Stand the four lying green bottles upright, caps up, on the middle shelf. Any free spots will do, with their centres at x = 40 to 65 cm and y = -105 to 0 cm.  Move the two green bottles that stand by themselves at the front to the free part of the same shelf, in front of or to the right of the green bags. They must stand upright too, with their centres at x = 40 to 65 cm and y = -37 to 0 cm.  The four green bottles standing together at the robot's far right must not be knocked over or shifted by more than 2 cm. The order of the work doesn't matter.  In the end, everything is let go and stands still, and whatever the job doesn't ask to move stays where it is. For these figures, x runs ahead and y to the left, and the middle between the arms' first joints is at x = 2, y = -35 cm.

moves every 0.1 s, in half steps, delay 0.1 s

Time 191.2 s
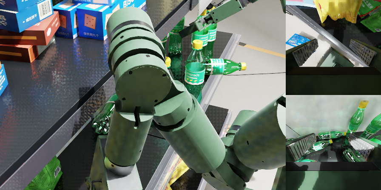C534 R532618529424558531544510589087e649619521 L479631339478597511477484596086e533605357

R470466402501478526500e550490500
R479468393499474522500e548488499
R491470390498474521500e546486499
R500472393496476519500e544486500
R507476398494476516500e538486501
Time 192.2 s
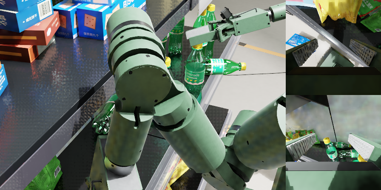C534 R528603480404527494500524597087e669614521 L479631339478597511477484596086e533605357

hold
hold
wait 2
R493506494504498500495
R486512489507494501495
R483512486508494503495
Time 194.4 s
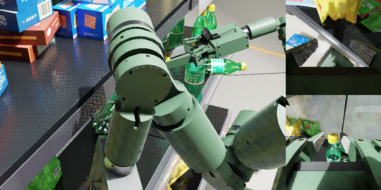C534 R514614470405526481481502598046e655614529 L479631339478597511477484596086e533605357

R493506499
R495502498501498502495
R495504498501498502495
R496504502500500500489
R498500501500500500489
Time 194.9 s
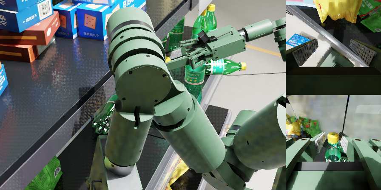C534 R512616469405526480480500598039e654614529 L479631339478597511477484596086e533605357

R500498500500500500489
R500500500500500500489
R500500500500500500489
R500500500500500500489
R497490497498504496495
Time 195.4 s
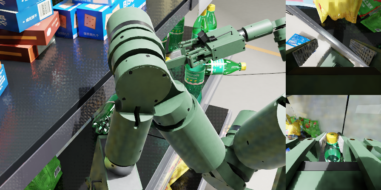C534 R512616469405526480480500598029e652615529 L479631339478597511477484596086e533605357

R494478496494508492495
R492472492491510491495
R490474491493512490505
R491480491495508493500
R494486492495504498500
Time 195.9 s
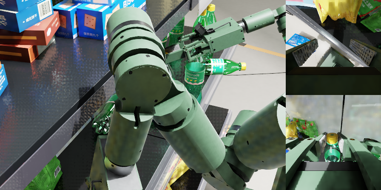C534 R510611469406533488489506599029e643618523 L479631339478597511477484596086e533605357

R497494497
hold
hold
hold
R488502477501494502500e485500500
R460504419502482504500e447500493
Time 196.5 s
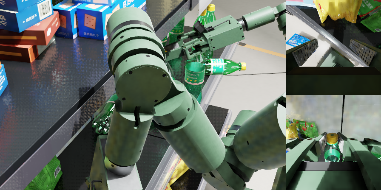C534 R509610467407533487489508599029e638619520 L479631339478597511477484596086e533605357

R431502360501470508500e405496483
R420498325503462512500e383488478
R428500328508464512500e381478474
R445498360509470509500e398472477
R469496415505482507500e437480486
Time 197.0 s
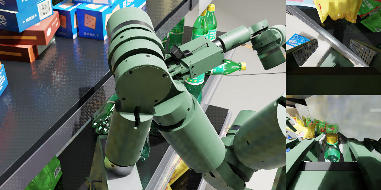C534 R491611427412527461460502592029e615616516 L479631339478597511477484596086e533605357

R490496472502494504500e478492495
R498500496
hold
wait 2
R500512500
R500524500
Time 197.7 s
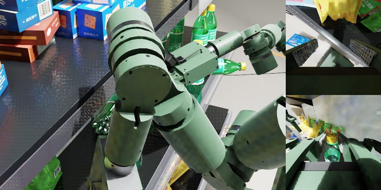C534 R489611420414525456455500589029e608614514 L479631339478597511477484596086e533605357

R500524500
R498518501
R498512501
R501510502
R501506502
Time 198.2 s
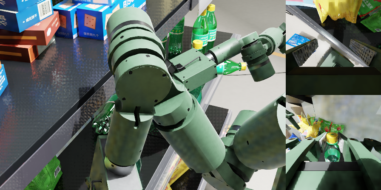C534 R489615420414525456455500589029e610615514 L479631339478597511477484596086e533605357

R500504500
R500504500500500500534
R500502500500500500534
R505498502499500498525
R509494505499500498507
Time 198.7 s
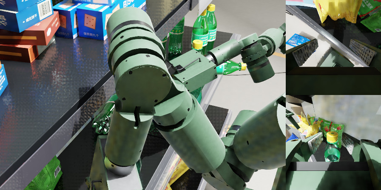C534 R489616420414525456455500589059e611616514 L479631339478597511477484596086e533605357

R514490507
R519486509
R519486509
R517486510
R517486510
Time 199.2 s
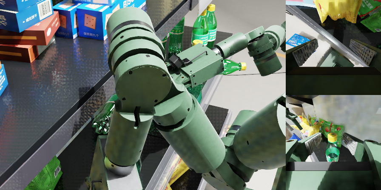C534 R493612422414526456455500589062e612615517 L479631339478597511477484596086e533605357

R519486509
R516490506
R509494505
R503498503
hold
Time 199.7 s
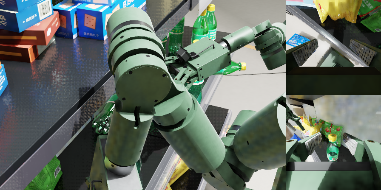C534 R497610424414526456455500589062e615615519 L479631339478597511477484596086e533605357

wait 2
R505504507502502499500e508504499
R524518529504510498500e532510503
R547532556503518497500e561514510
R569538581503524492500e587516514
R587534602503530492500e607512514
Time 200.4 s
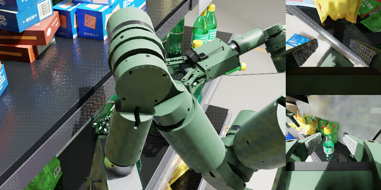C534 R504614434410529466465499594062e624617520 L479631339478597511477484596086e533605357

R601526615501534493500e620504514
R613514627500538491500e625492517
R618498632499540492500e623482515
R615486631495538493500e617472516
R606480621495536493500e603464515
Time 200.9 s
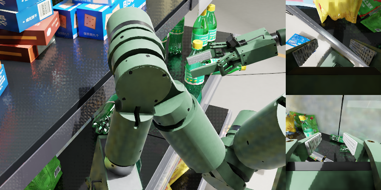C534 R534616469406535500500500600062e655616524 L479631339478597511477484596086e533605357

R590478604496532495500e581466510
R568480579496524495500e559470509
R540490546498514496500e533482505
R515496513e512492503
hold
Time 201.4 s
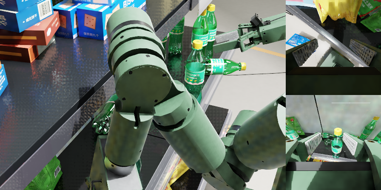C534 R552611491410538520523502597062e673609526 L479631339478597511477484596086e533605357

hold
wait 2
R490504507502504504500
R482506514503510507500
R480506515504512509500
R478506514504510509500
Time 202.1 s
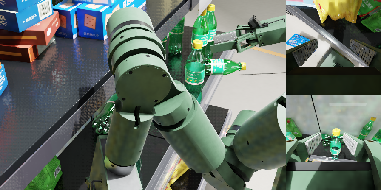C534 R550612493410535526528502596062e671610525 L479631339478597511477484596086e533605357

R478504514506510508500
R478504514504512509500e489514476
R477506512504510509495e490514478
R480506513503510507495
R488502508502506504495
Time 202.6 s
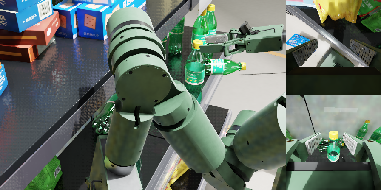C534 R544614497410526536538500593060e667614521 L479631339478597511477484596086e533605357

R489502505502504504489
R484504509502506505495
R486502508502504504493
R489500505502502504500
R489502505
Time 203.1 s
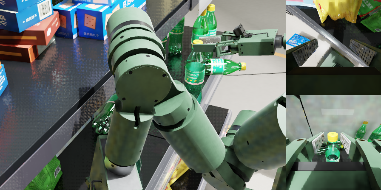C534 R540615499411522541542500591047e664616519 L479631339478597511477484596086e533605357

R489502505501502502495
R491500504501504502495
R496500502500502500489
R500500500500500500489
R500500500500500500489
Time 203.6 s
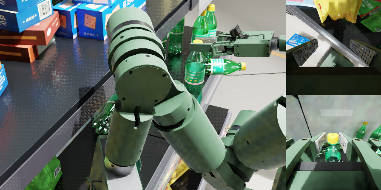C534 R538615500412520542543500590036e662617518 L479631339478597511477484596086e533605357

R500500500500500500489
R500500500500500500489
R500500500500500500489
R500500500500500500495
R500500500500500500495
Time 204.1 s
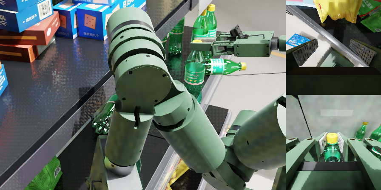C534 R538615500412520542543500590029e662617518 L479631339478597511477484596086e533605357

R500500500500500500495
R500500500500500500505
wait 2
R496490500494496496500
R491480500488492492500
R488478503486490493500
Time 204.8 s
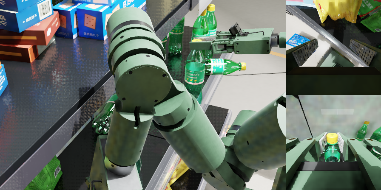C534 R538614499411524540541502591029e662617518 L479631339478597511477484596086e533605357

R486478502485490491500
R487482501489492494500
R492488501492494497500
R496496502
hold
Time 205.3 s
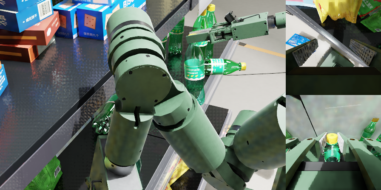C534 R535610500410533530534509593029e660617520 L479631339478597511477484596086e533605357

hold
hold
R486500484501496502500e488504499
R451500439502482505500e459510501
R412500386504468509500e423514504
R390498352505460511500e394512503
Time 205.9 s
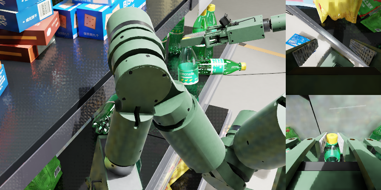C534 R527610489407530520524509597029e653617521 L479631339478597511477484596086e533605357

R387496334508454512500e382504504
R396496339509454511500e380492505
R412498362510462509500e389484506
R434496396508472508500e411482502
R462496440504482505500e449486503
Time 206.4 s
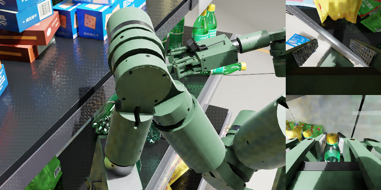C534 R500610447404521484484502599029e624617521 L479631339478597511477484596086e533605357

R487498482503494501500e481494502
hold
hold
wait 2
R500512500
R500524500
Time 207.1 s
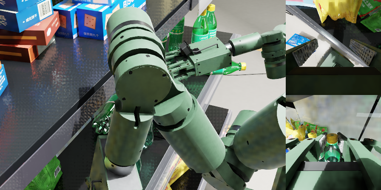C534 R496611443404520479479500598029e618615522 L479631339478597511477484596086e533605357

R500524500
R500518500
R500512500
R500510500
R501506502
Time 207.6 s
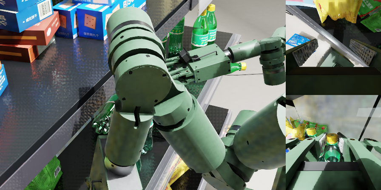C534 R496615442404520479478500598029e620616522 L479631339478597511477484596086e533605357

R501506502
R500504500500500500540
R500504500500500500540
R505498502500500500537
R510494502500500500517
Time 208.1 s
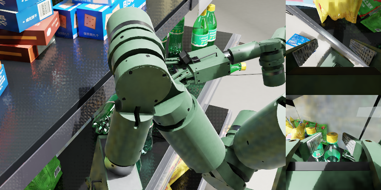C534 R497615442404520479478500598064e621616522 L479631339478597511477484596086e533605357

R514490502500500500506
R519488504
R521488504
R521486504
R521486504
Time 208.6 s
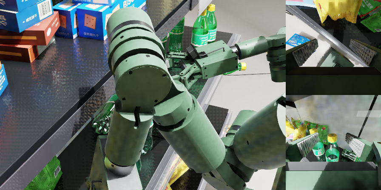C534 R501612443404520479478500598074e623616523 L479631339478597511477484596086e533605357

R519486504
R515490504
R510494502
R504498500
hold
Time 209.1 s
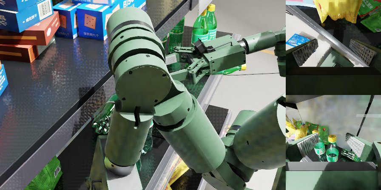C534 R505609444404520479478500598074e626616524 L479631339478597511477484596086e533605357

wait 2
R499500507497502499500e502500499
R496500526489508496500e507502497
R493500549477518493500e513506494
R493502569466526489500e519508489
R497506587459532486500e527510486
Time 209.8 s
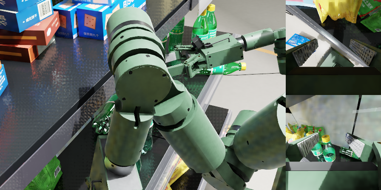C534 R504610453404522486489514598074e628617523 L479631339478597511477484596086e533605357

R501514607451538484500e532510484
R510524620446544482500e537510484
R525534631440550483500e539510480
R540542635436556485500e547510477
R555554638438560484500e546508475
